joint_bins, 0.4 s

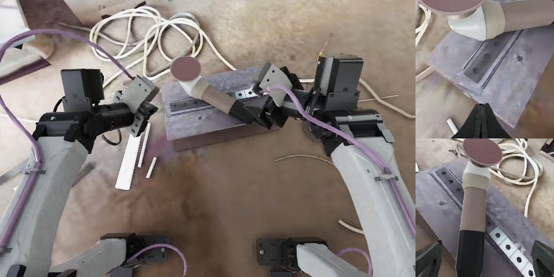R joints 3 82 70 -32 -38 -46, 378 -107 261, 54 64 -55, 83 -51 23, 73. L joints 2 82 68 -42 30 36, 362 159 211, 50 -48 -72, -69 -72 1, 0. Camera 108 -10 732, 32 4 -95, 2 -100 -3

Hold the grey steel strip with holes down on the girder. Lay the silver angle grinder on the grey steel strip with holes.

128 128 128 128 128 128 211 128 128 128 128 128 128 0
